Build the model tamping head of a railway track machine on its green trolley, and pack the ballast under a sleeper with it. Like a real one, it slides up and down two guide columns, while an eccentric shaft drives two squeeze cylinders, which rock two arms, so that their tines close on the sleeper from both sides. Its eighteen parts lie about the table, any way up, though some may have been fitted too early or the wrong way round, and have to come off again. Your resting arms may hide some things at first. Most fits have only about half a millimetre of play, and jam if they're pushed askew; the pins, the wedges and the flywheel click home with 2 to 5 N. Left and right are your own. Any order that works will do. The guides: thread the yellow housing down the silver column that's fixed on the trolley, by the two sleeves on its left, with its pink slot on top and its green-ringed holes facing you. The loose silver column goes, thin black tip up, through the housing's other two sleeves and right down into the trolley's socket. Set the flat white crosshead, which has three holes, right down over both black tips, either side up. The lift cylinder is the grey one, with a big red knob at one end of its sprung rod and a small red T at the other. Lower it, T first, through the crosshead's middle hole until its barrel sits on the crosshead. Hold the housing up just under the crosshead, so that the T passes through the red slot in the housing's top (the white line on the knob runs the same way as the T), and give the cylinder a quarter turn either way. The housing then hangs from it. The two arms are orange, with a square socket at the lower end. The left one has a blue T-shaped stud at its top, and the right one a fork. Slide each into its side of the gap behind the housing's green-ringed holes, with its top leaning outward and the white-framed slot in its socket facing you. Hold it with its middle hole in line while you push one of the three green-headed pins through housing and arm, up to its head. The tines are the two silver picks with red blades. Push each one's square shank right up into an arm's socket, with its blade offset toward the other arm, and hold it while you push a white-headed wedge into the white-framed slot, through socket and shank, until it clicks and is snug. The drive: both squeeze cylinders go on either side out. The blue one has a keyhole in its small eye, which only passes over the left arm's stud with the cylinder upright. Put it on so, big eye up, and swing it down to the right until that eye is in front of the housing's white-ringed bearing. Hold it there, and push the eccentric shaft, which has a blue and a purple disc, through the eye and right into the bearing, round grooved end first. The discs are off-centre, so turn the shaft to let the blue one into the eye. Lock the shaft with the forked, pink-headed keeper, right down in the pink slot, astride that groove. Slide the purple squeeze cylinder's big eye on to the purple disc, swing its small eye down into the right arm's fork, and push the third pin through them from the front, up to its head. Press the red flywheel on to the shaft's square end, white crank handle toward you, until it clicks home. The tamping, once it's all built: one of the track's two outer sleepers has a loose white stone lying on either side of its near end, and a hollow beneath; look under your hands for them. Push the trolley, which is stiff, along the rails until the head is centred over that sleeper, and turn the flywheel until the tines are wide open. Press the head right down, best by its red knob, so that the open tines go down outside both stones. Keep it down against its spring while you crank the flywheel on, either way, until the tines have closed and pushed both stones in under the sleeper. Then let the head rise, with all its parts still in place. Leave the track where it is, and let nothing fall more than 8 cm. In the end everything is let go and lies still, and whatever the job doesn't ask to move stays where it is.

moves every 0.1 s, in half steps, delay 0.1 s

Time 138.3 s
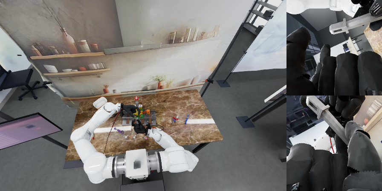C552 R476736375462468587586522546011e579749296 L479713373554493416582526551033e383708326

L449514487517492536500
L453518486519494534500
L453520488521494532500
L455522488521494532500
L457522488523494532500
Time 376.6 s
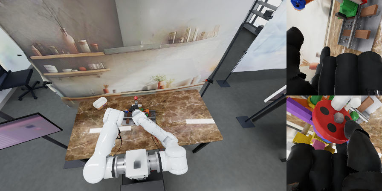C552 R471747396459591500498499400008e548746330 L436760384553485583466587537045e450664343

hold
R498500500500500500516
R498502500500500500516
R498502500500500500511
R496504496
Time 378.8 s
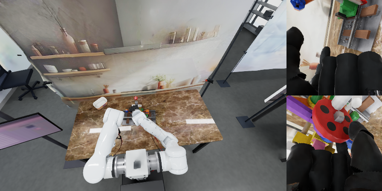C552 R471747395460592500498499400017e547746330 L435759384552485584467587536045e450663343

R479450470502496500500 L469466511493476483500
R498460482504494500500 L483472509499486490500
R516470495 L490484505499490492500
R516476495502498498500 L490488503499490494500e476476494
R512480497 L492490503498492496500e474478494
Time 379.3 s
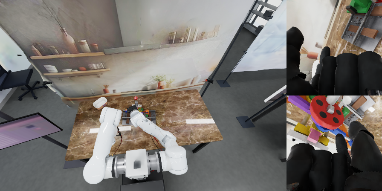C552 R469739390460592500500500400018e544744333 L429754386537484592472592527045e448655339

R510482501504500498500 L494490501498494496500
R510484499 L496492502498496496500
R510484499 L496492502498496496500
R510484499502498498500 L494492501498494496500
R510486501 L496494502e482490496
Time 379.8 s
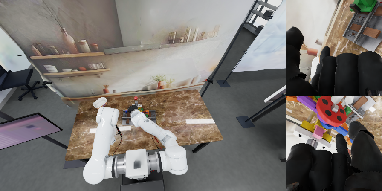C552 R470735389461592501501502400018e545743334 L428752386532485594473593524045e445652338

R508492503 Le482494500
R504498502e509494507
R504498502e509494507
R504498502
hold
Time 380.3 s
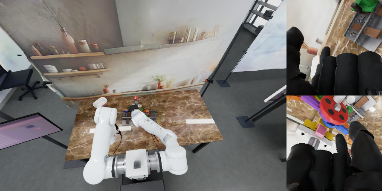C552 R471734389461592501502502400018e546742335 L427752386530485594474594524045e443650337

R520476500504498498480 L492490503499490494500
R540452502506496497480 L481482506495482488500
R548440504508496497500 L479476510495480486500
R547438510508496499500 L481476510493478485500
R549438512508494497500 L481476510493478483500e469456469
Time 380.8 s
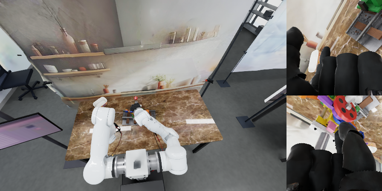C552 R478726389463593503505505400000e550739338 L424749387517487598479596517045e441645334

R549440514508494497500e548458528 L485476511495480486500e464460471
R550440521510496497500 L485478511493478485500
R550442527510496497500 L487480511493478485500
R548444526508496497500e551456519 L487478513495480486500
R549446531508496497500e559448517 L487480511493480485500
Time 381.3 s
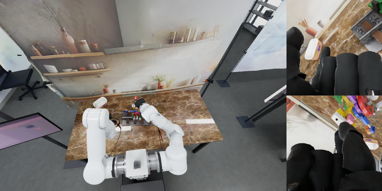C552 R489713392465594506512510401000e559731343 L420745389497494600489599506045e435636327

R553444539510496497500 L489480513493478485500
R549448539508496497500 L491480513495480486500
R547452540508496497500e550452504 L491484513493480485500
R546454544508496497500e558446503 L489484511491478485500
R548456546509498495500 L491482513493480485500
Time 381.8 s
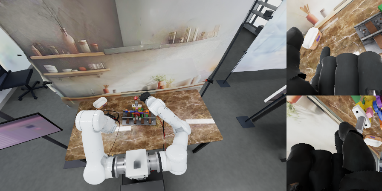C552 R499701400467594510518516403000e571720345 L416742390478503597501600497045e432631321

R544460550506496497500 L493484513493480485500
R543460554506496497500e532462499 L493486513493478485500
R543464554506496499500e534460497 L495486514493480485500
R527478533 L493488513491476483500
R511494511 L491488515490472479500
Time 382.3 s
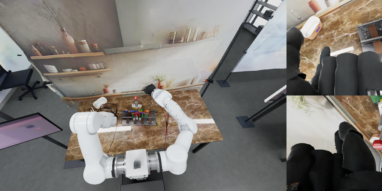C552 R509692412469594513523521405000e579711345 L414740392460515591515598490045e428628317

L494486520488470477500
Re514484497 L494486520488470477500
Re516482495 L498488520488470479500
R504498500 L498494518486470479500
L498498518486470477500
